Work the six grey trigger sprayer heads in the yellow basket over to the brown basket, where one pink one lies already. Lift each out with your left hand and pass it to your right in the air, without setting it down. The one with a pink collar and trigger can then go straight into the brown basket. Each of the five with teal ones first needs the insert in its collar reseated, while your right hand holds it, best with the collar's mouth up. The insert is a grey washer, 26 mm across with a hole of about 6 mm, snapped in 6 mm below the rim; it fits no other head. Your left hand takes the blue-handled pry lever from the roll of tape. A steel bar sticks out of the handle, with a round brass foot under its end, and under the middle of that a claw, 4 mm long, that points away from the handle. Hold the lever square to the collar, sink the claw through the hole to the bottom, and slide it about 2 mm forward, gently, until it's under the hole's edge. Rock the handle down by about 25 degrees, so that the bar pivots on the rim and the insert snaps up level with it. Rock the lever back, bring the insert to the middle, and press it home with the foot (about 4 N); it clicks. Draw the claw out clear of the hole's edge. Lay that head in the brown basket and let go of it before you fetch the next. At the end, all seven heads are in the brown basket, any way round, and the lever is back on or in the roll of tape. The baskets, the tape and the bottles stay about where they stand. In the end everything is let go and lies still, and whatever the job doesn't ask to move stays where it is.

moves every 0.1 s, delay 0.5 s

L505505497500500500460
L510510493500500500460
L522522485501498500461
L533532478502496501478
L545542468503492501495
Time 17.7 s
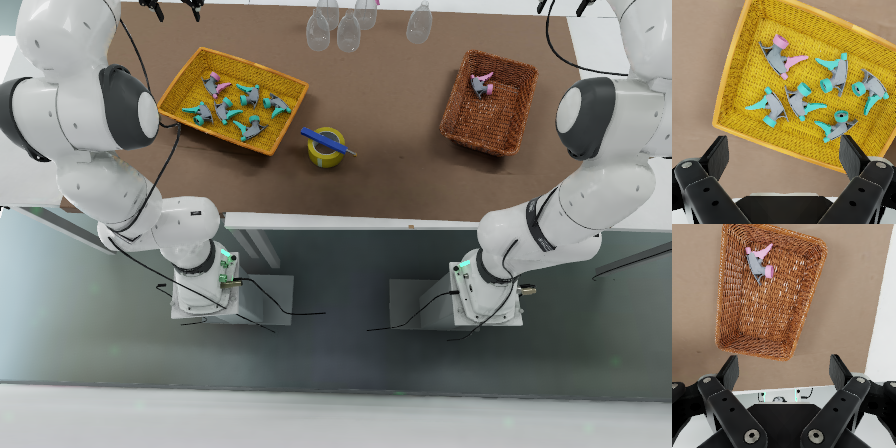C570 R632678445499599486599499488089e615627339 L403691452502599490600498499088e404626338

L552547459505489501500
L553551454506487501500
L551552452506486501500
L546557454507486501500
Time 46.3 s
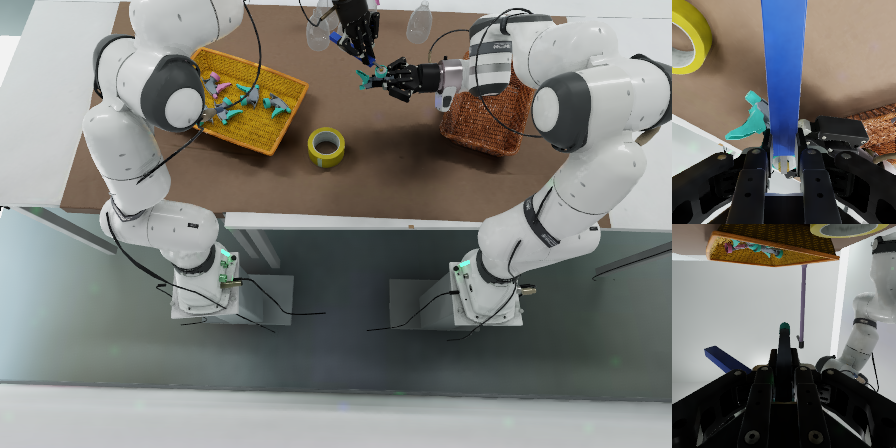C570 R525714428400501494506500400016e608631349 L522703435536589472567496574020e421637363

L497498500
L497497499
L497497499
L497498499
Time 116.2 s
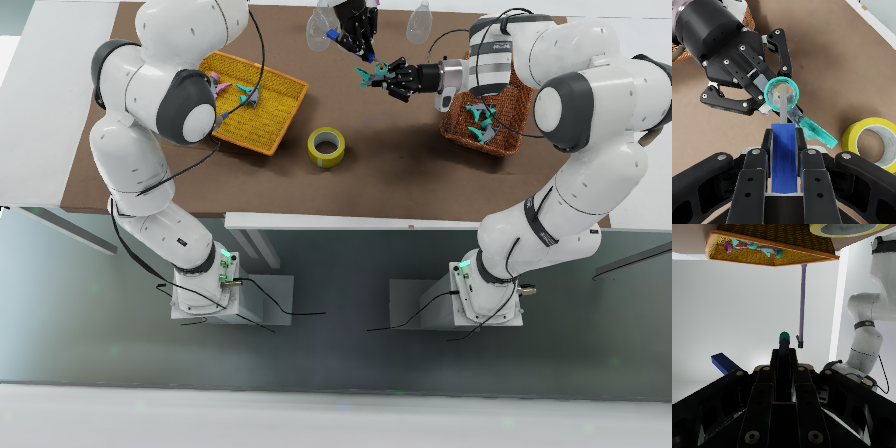C570 R525714428400500494506500400013e609631349 L522700434538588472435504424020e425635356

hold
hold
hold
hold
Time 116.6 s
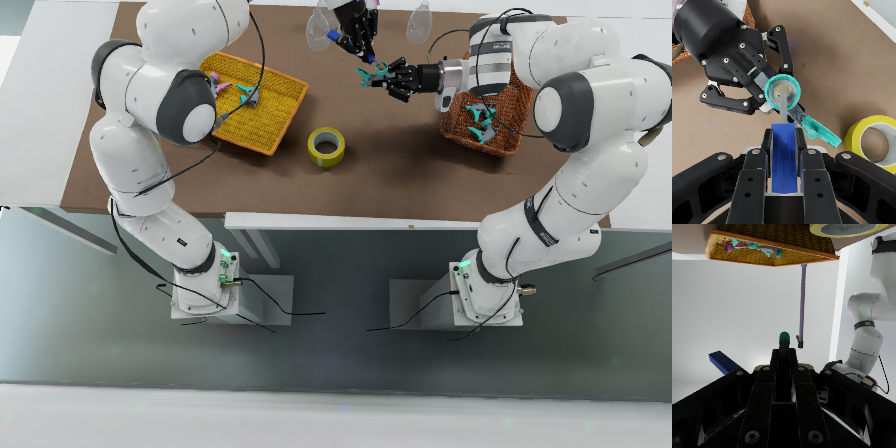C570 R525714428400500494506500400013e609631349 L522701435538588472435505425020e425635356

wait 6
L501501500
L501504500
L501504500
L500504500
L500504500
L500503500
L500503500
L500503500
L500503500
hold
hold
hold
hold
hold
L501501499
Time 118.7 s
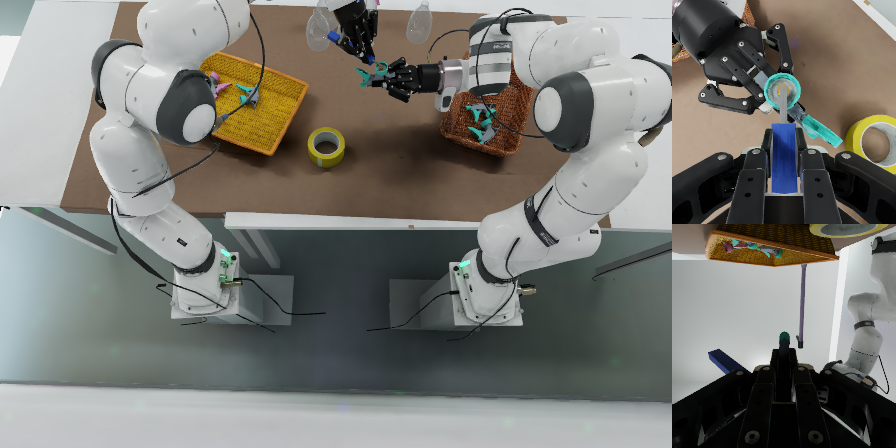C570 R525714428400500493507500400013e609631349 L522702434538588473434505425020e425635356

hold
hold
L502501498
L504500497
L503500497
L502500498
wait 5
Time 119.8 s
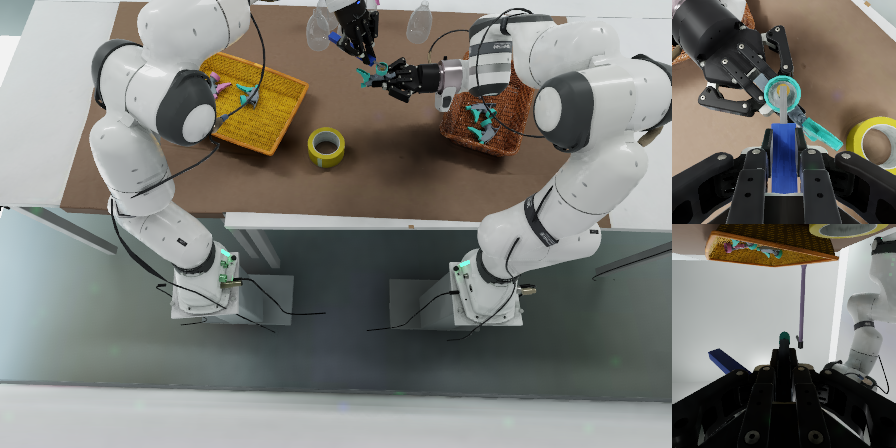C570 R525714428400501493507500400013e609631349 L523702434539588472434505425020e425635356

L502501499498500499490
L502502499497501497490
L501503499496501495490
L501504500494501493490
L502504500493501492490
L502504500492502491490
L502504499492502491490
L502504499492503491490
L502504499492503491490
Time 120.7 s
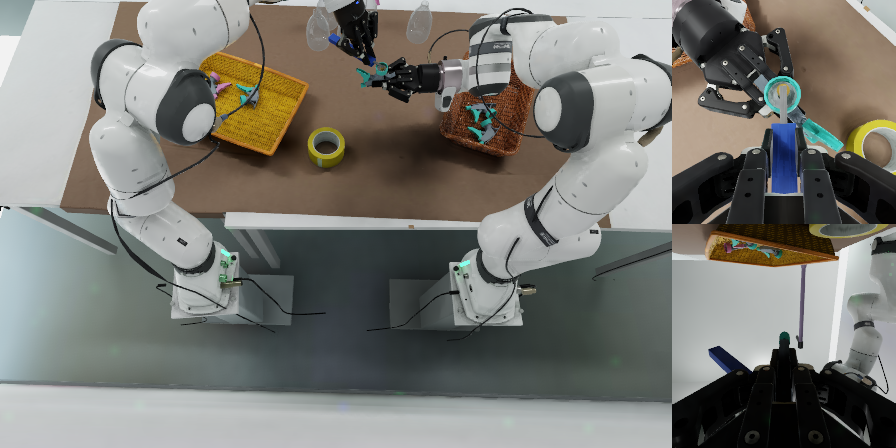C570 R525714428400501493507500400013e609631349 L523702434541586470435505424020e425635356

L501504499491503491490
L501504500491503491490
L501504500491503491490
L501503500492503491490
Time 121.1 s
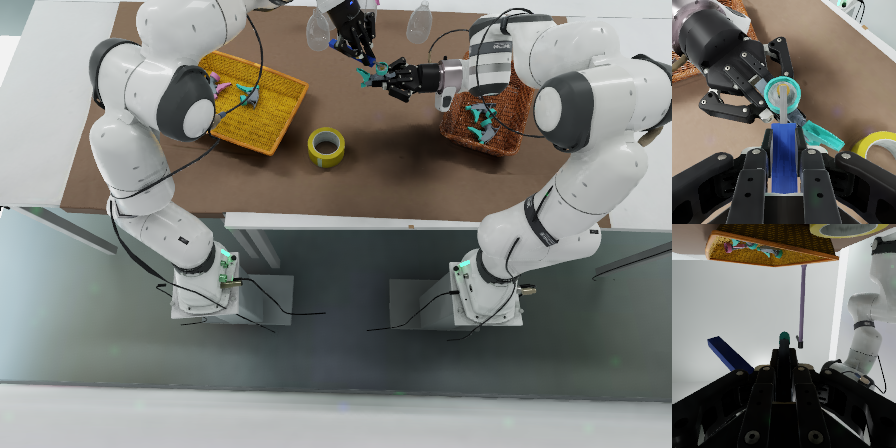C570 R525714428400501493507500400013e609631349 L523703434549580465435506424020e424635357

L500503501493503492490
L499503501493503493490
L499503501494503494490
L499502501496502495490
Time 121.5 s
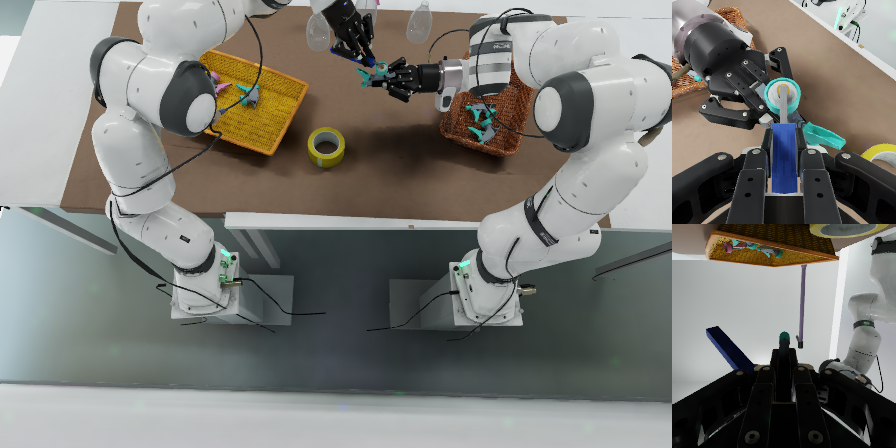C570 R525714428400501493507500400013e609631349 L523704434556572458436506424020e424636360

L499502501497502497490
L499501500498502498490
L499500499498503499490
L499500499499503499490
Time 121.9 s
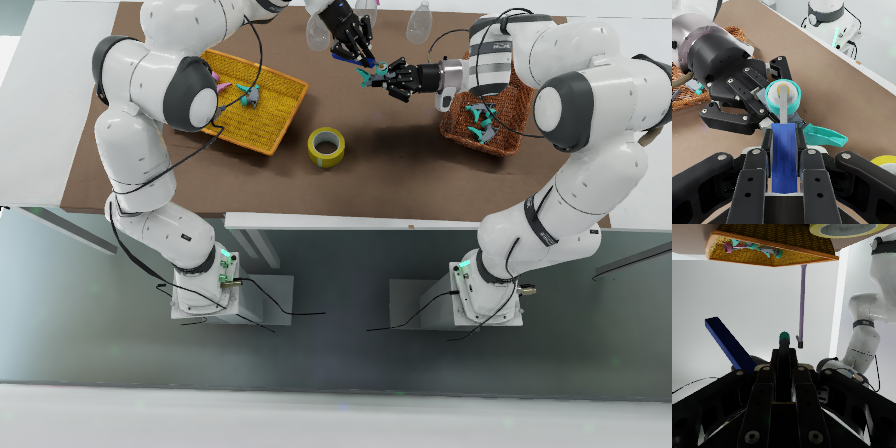C570 R525714428400501493507500400013e609631349 L523705434561564453436506424020e423638363

hold
hold
L501500502
L501500502
